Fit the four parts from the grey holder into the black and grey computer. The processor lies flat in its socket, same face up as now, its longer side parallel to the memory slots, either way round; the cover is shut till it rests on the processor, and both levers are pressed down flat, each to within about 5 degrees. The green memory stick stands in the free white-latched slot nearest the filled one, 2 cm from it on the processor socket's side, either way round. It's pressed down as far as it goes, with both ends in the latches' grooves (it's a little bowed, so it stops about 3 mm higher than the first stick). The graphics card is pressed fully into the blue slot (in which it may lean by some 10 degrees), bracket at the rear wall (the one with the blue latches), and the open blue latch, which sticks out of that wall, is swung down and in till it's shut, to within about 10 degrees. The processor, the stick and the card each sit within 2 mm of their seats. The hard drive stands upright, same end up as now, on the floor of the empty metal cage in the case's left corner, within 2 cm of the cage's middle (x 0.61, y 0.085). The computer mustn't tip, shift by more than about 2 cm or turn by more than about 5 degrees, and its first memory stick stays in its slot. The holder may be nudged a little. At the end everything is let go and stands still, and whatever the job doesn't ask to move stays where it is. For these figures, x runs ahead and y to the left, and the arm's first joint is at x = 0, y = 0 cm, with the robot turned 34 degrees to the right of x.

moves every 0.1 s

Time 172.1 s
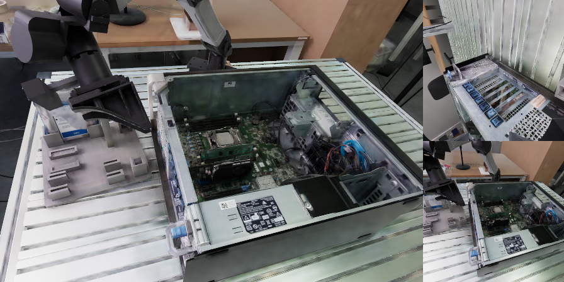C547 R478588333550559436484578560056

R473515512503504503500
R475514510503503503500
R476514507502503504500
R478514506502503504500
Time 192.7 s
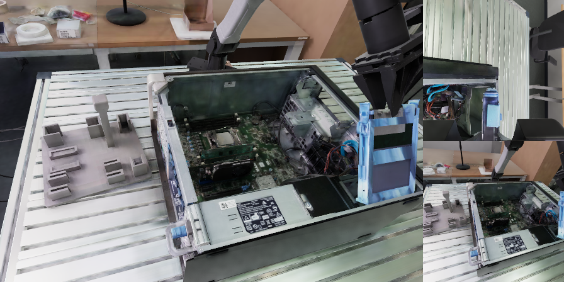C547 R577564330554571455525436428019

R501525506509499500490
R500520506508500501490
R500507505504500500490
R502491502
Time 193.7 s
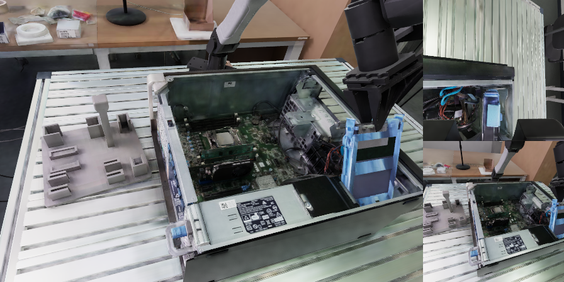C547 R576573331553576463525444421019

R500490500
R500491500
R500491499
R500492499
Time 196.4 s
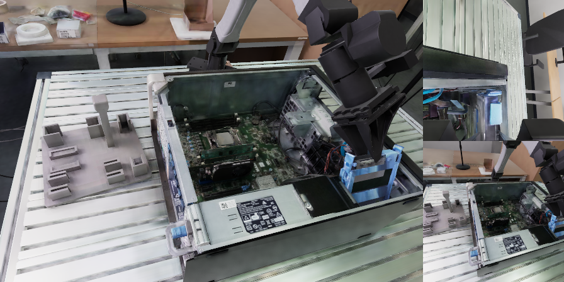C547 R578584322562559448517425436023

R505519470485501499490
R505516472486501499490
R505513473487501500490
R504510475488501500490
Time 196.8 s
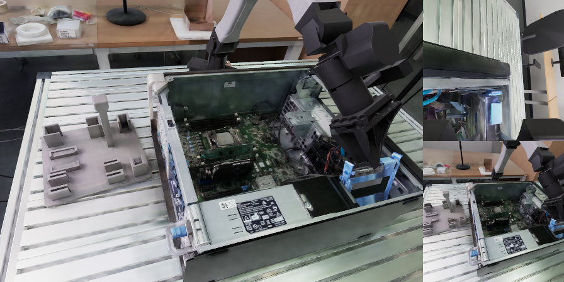C547 R579587321563557447516424438024

R503507476489501500490
R503505477489501500490
R503505477489501500490
R503505477489501500490
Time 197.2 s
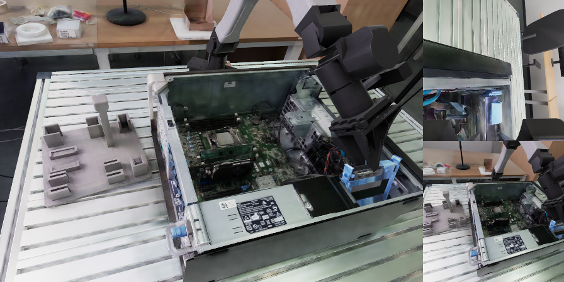C547 R579588320563557447516423438024

R503503479489500500490
R503500480489500500490
R503500480489500500490
R502500481497500502490
R502500482504500504490
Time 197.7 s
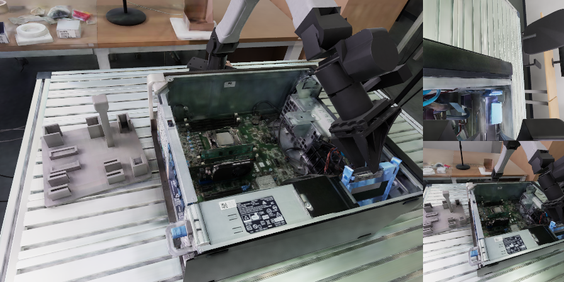C547 R579589319562558447517424437024

R502500483511500506490
R501500488516500507490
R499501494519500508490
R497503500522500508490
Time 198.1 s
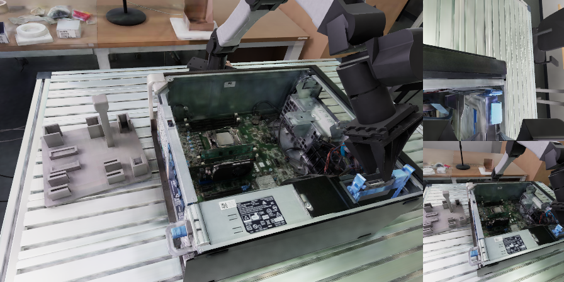C547 R581586314558568456521435427024

R495508505518500506490
R493514511514500504490
R492522514511500503490
R493528513511500503490
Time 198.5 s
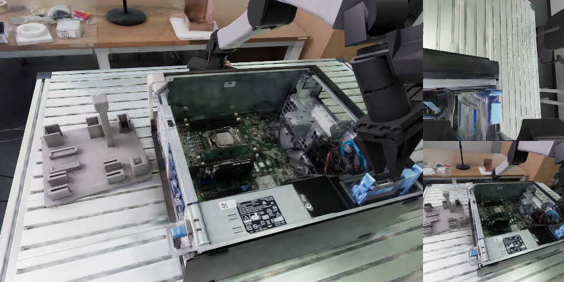C547 R581583313557571460522439424024

R493530513510500503490
R493532512510500503490
R493528511509500503490
R494517509506501501490
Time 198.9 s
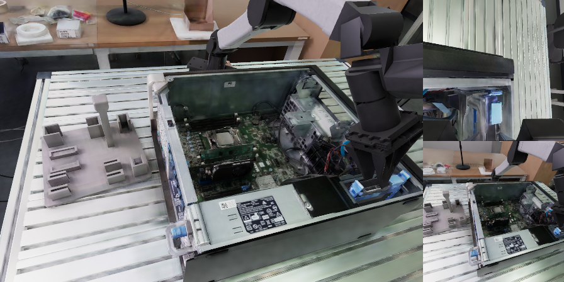C547 R581590314556574464524443421024

R495513507505501501490
R495513507505501501490
R495510509505501501490
R495510509505501501490
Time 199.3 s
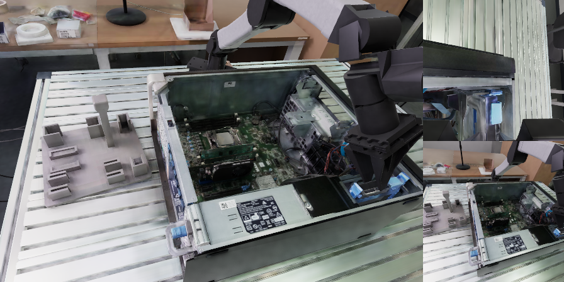C547 R581591313556574463524443421024

R495510509505501501490
R495509509505501501490
R495509509505501501490
R495509508505501501490
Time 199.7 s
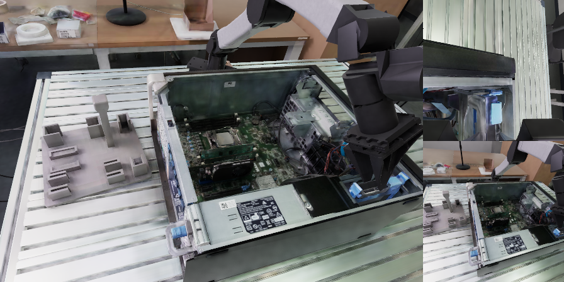C547 R581591314556574463524443422024

R496509508505501501490
R496509508506501501490
R496509508505501501490
R496508508505501501490
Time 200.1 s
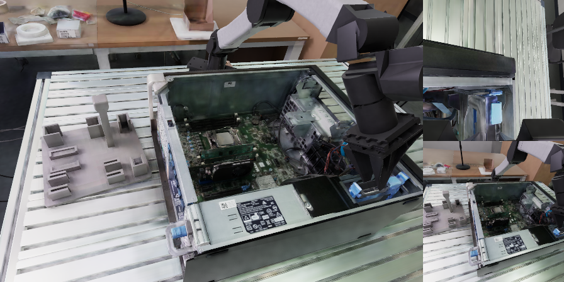C547 R581591314556574463524443422024

R496509507505501502490
R497508506505501502490
R497508506505501502490
R497508505504501501490
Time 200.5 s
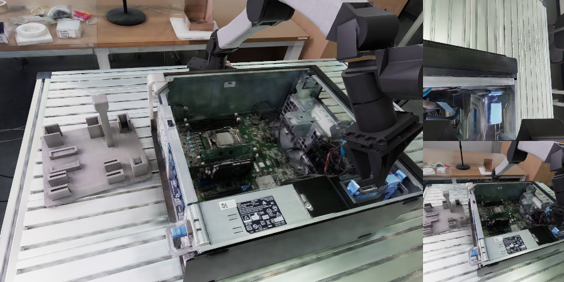C547 R580591315556575464524444421023

R498508503503501501490
R498508502503501501490
R498508502503501501490
R498507502
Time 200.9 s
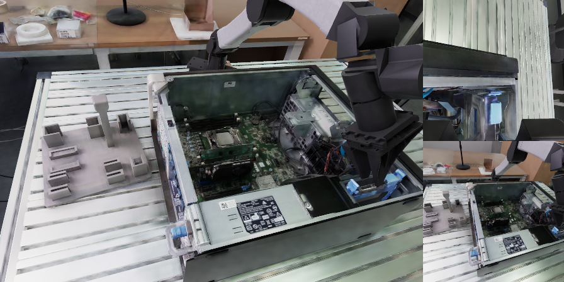C547 R580591315556575465524444420023

R498507501
R499507500
R499507500
R499507499
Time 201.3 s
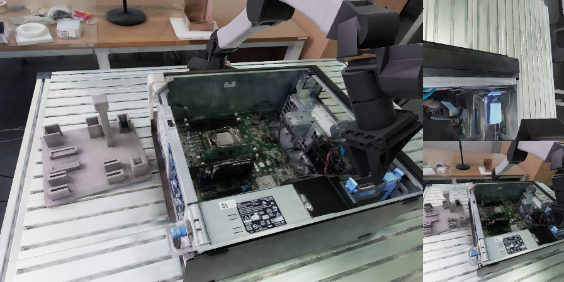C547 R580591316556575465524445420023

R499507498
R499507498
R499507498
R500506496500500501490
R501506494499500500490
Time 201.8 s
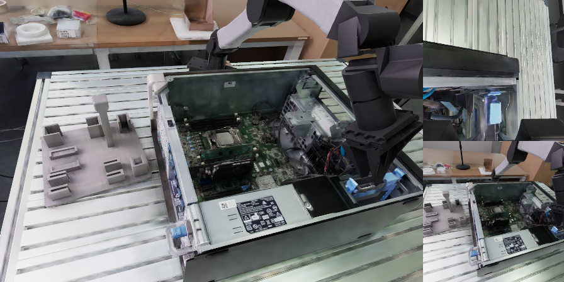C547 R580591316556575465524446420022

R501506491498500500514
R502506489496500500500
R503506487496500499511
R504504486495499499500
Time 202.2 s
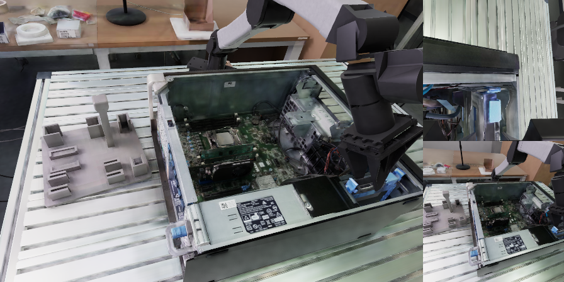C547 R579593314555576465523446419033

R507501486494498499508
R509497485492498498513
R508499488493498499506
R508501491495498499500
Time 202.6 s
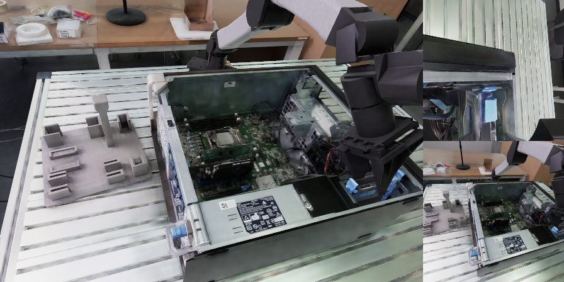C547 R579592313556575463522444420043

R507501491495498500500
R507501492495498499500
R501492496495498499500
R494484501495497500500
R491473511494497499500
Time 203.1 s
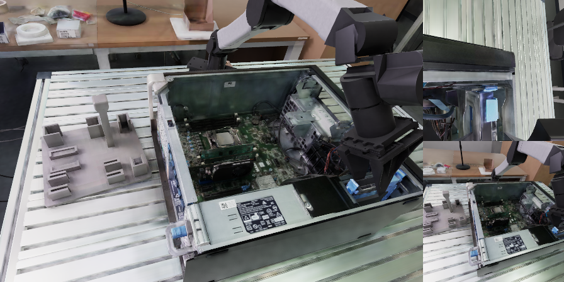C547 R579592313556574463522444420042

R488461520493498499500
R488447531491498499500
R490436541491499498500
R494430548491499498500
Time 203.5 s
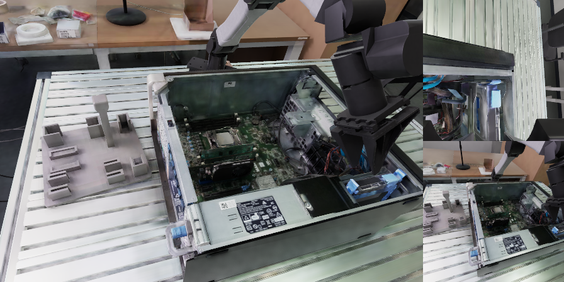C547 R575584320556572460522440423041

R498429547490499497500
R502445530490498497500
R506465518493498498500
R506483508496498499500
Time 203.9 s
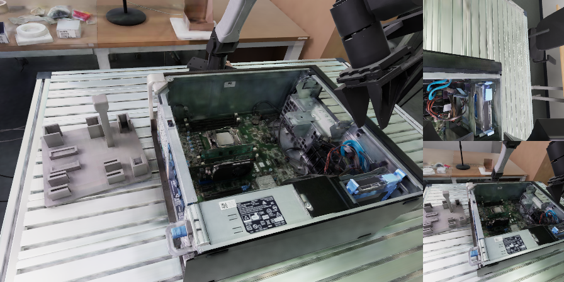C547 R573570328557568455520435427041

R504492505497498499500
R504492505497498499500
R505492505497498499500
R505486503496498499500
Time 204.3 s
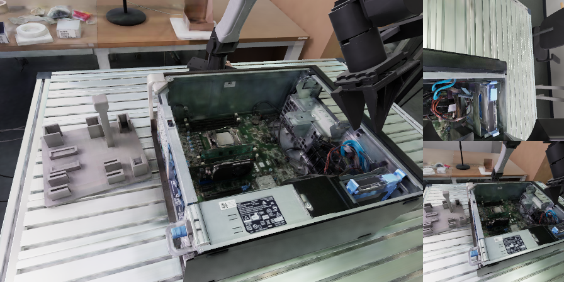C547 R573572329557570456521436426041

R505482502495498498500
R503483501495499498500
R501485500496499498500
R501491499497499499500
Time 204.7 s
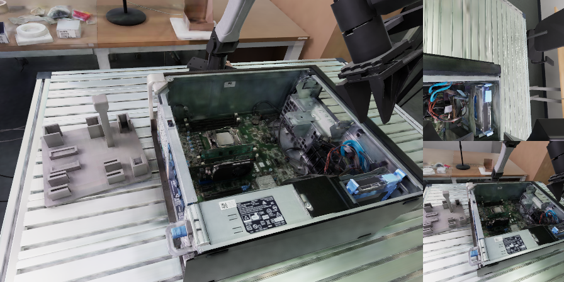C547 R574568330558567454520434428041

hold
R501504499
R501505499
R501505499
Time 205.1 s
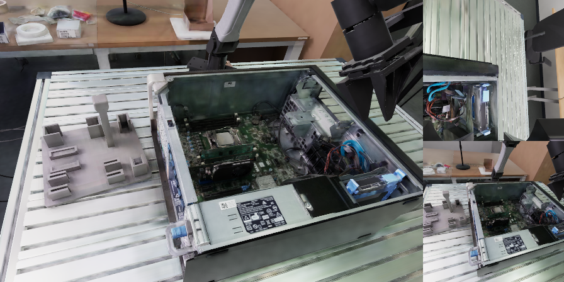C547 R574567330558566453520432429041

R501505499
R501504499
R501505499
R501505499
R500504499
R500504499
R500504499
R500504499
R500502499
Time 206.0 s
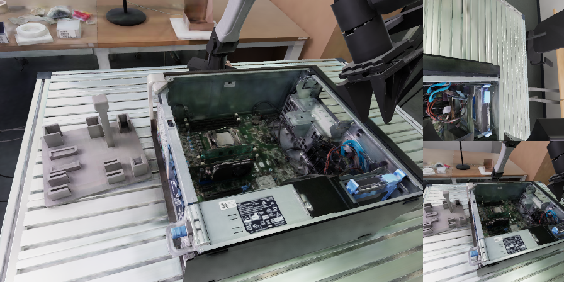C547 R574568330559567454521433429041

hold
hold
R499498500
R499498500
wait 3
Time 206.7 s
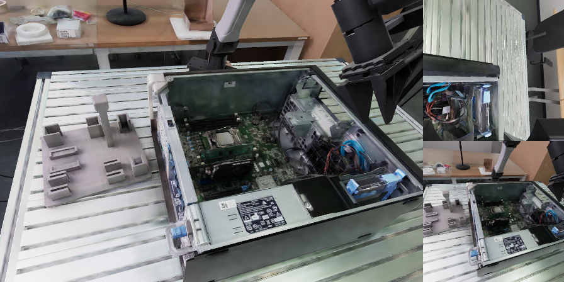C547 R575568329559567454521433429041

hold
hold
hold
hold
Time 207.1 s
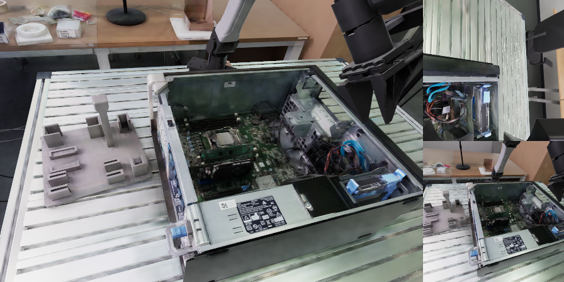C547 R575568329559567454521433429041

hold
hold
hold
hold
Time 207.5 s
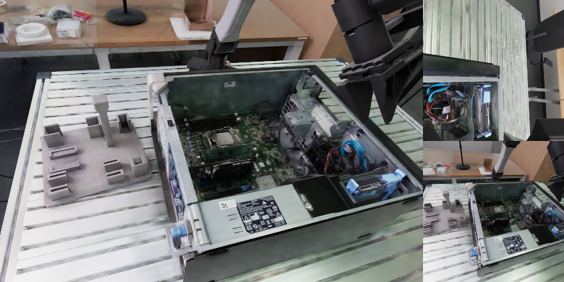C547 R575568329559567454521433429041

done
